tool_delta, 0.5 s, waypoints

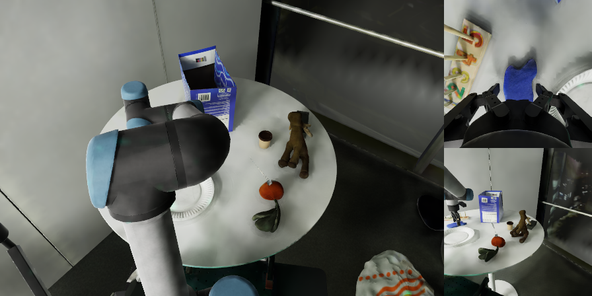R -261 852 730, -1 100 -1, 84 0 -54, 85. Camera 870, 0 75 67, 100 0 0

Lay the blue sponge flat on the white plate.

R499501503500500500476
